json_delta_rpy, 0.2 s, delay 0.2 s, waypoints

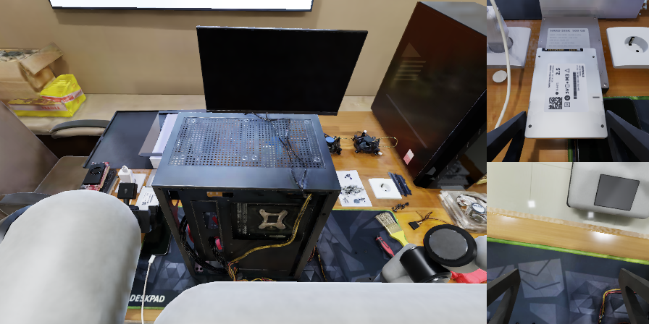R 208 -230 76, -8 -2 -100, -16 99 0, 90. L 473 363 61, 83 -1 -55, -1 -100 -1, 69. Base. Camera 64 57 689, 70 0 -72, 1 -100 0

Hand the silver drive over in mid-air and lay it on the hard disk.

{"right": {"position": {"x": 0.4, "y": 0.3, "z": 0.5}, "rotation": {"roll": -0.6, "pitch": 0.0, "yaw": 0.2}}, "left": {"position": {"x": 26.4, "y": -2.4, "z": -6.0}, "rotation": {"roll": 0.2, "pitch": -0.3, "yaw": 0.5}, "grip": 0.33}, "base": {"forward": -0.2, "left": -0.1, "turn_left": 0.0}}
